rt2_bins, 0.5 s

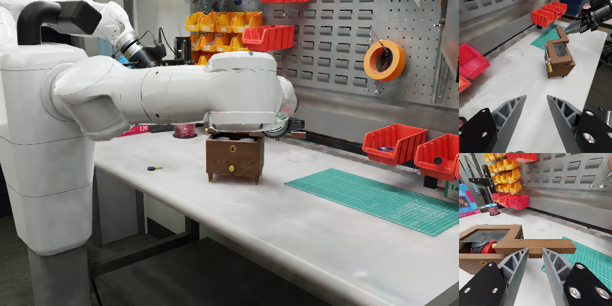R 543 -151 157, 73 53 -43, 59 -81 -1, 24. L 492 240 222, 35 -57 -74, -86 -51 0, 36. Camera -434 -978 471, 67 69 -28, 72 -70 0

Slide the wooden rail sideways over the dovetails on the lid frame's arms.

0 126 135 136 119 140 128 255 128 128 128 128 128 128 145
